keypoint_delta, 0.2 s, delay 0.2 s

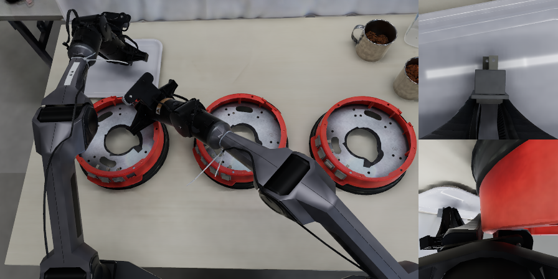R -230 786 435, -65 58 49, -60 0 -80, 13. L -287 829 596, 5 95 30, 97 2 -24, 16. Camera 853, -6 92 39, 100 7 0

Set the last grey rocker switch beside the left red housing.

R499513494494509483510509503 L500490501494499500508500496
